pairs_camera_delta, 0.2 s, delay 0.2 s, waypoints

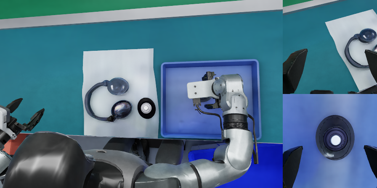R 219 -5 774, -11 11 99, -4 -99 11, 82. L -343 38 705, 44 -68 58, 90 37 -25, 82. Camera 850, -20 -9 -98

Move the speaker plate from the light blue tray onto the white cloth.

R: position x=+1 y=-2 z=+6 rotation rx=+0.3 ry=-0.5 rz=+0.7
